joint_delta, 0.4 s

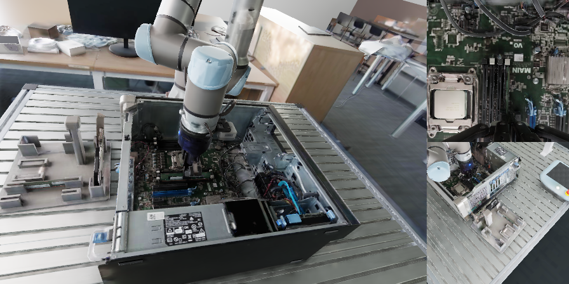R joints 63 -88 133 -135 -91 63, 411 -61 54, 0 0 -100, 100 0 0, 3. Camera 774 -177 505, -70 31 -64, 22 95 22

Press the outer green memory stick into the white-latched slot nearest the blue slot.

R499504502494499500497
